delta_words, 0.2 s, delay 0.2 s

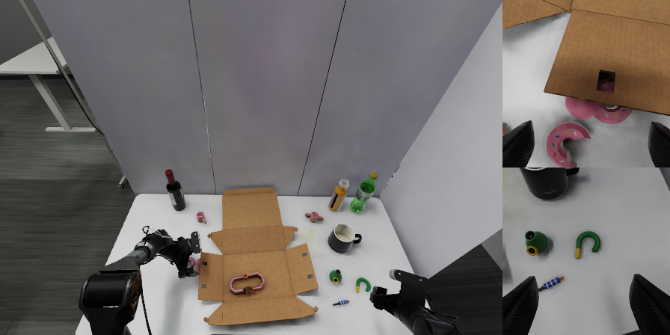R 394 728 226, 14 79 60, 96 4 -27, 66. L -213 892 389, 33 94 11, 27 2 -96, 86. Camera 945, 1 71 71, 100 -1 0

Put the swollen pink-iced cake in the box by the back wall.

R tipaway 0 close 1 L right 22 up 8 away 3 tipaway 0 open 1
